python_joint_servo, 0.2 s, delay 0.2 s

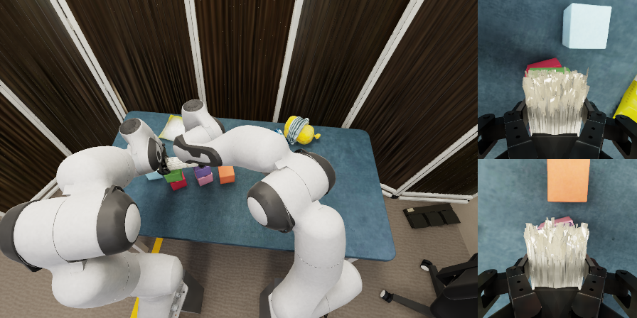R joints 27 25 15 -103 -6 128 72, 497 171 169, -1 4 -100, -96 -28 -1, 58. L joints 4 -9 5 -151 -12 151 -132, 455 311 171, 18 -8 -98, 95 29 15, 57. Camera -86 -36 1099, 54 4 -84, 8 -100 1
right.servo_j([0.463, 0.431, 0.256, -1.805, -0.097, 2.241, 1.254])
right.gripper.move(0.058)
left.servo_j([0.074, -0.163, 0.090, -2.639, -0.204, 2.629, -2.312])
left.gripper.move(0.057)

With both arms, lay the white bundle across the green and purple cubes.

right.servo_j([0.457, 0.433, 0.260, -1.796, -0.092, 2.226, 1.263])
right.gripper.move(0.085)
left.servo_j([0.074, -0.162, 0.090, -2.647, -0.204, 2.658, -2.312])
left.gripper.move(0.085)
